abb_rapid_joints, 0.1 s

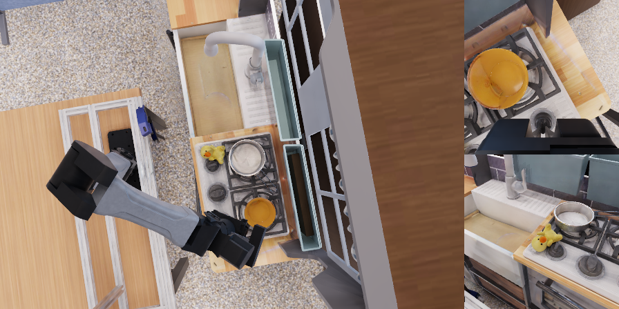R joints -41 94 60 -38 -5 -11, 236 -198 33, 28 -14 -95, -49 -87 -2, 6. Camera 291 -72 962, 1 5 -100, 98 -17 0
MoveAbsJ [-41.2,94.0,59.9,-38.3,-5.0,-11.2], vmax, fine, tool0;
g_MoveTo 5.8;

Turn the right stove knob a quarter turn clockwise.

MoveAbsJ [-39.4,93.6,59.4,-38.1,6.2,19.6], vmax, fine, tool0;
g_MoveTo 0.0;
